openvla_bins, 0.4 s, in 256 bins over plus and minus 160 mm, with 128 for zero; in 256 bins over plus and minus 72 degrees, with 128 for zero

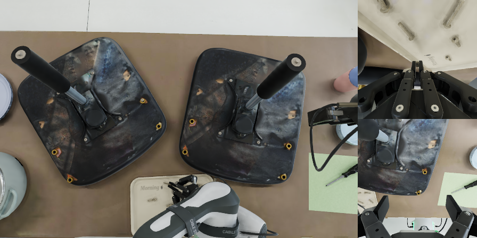R 353 8 540, 0 20 98, 100 -1 0, 88. L -23 234 801, -65 -15 75, -39 91 -16, 9. Camera 874, 1 -15 -99

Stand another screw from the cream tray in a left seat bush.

128 128 128 128 128 128 255 90 112 106 121 142 126 1
